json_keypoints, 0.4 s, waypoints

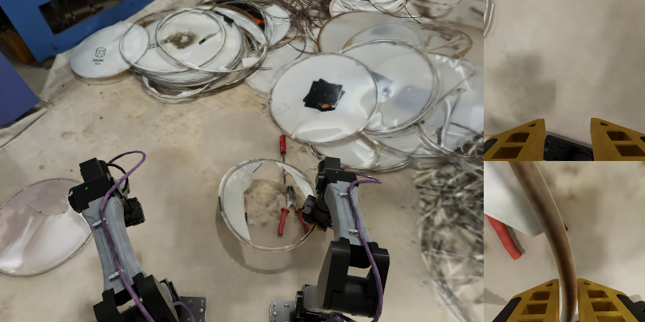R 232 -218 115, -2 1 -100, -46 -89 0, 10. L 190 301 191, 18 7 -98, 38 -92 1, 32. Camera -116 -5 945, 56 1 -83, 3 -100 1
{"right": {"points": [233.7, -218.3, 235.2, 238.8, -204.4, 115.2, 224.9, -231.0, 115.3]}, "left": {"points": [168.3, 293.0, 308.9, 199.7, 277.3, 191.3, 179.8, 325.0, 191.0]}}

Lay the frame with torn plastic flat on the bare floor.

{"right": {"points": [228.0, -154.1, 246.1, 236.2, -142.5, 126.5, 226.2, -159.8, 125.8]}, "left": {"points": [134.9, 334.1, 333.7, 175.6, 325.1, 218.2, 154.4, 372.2, 218.6]}}
